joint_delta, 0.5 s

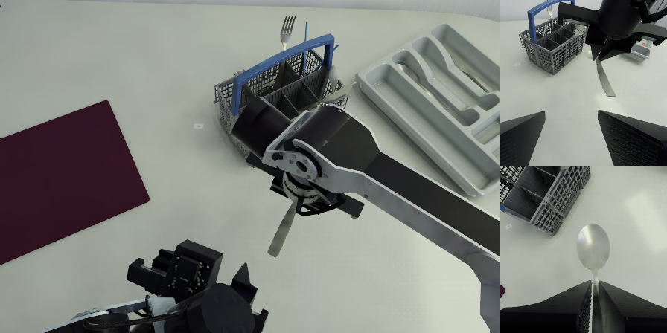R joints 48 108 101 -75 15 76, 294 -38 203, 25 -7 -96, -47 -88 -6, 7. L joints -71 59 55 -49 -34 -40, 173 77 255, 66 -31 -68, -38 -92 5, 53. Camera 13 50 833, 46 -2 -89, -1 -100 2

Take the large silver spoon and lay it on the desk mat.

R528535547475501533493 L444546540466472472491
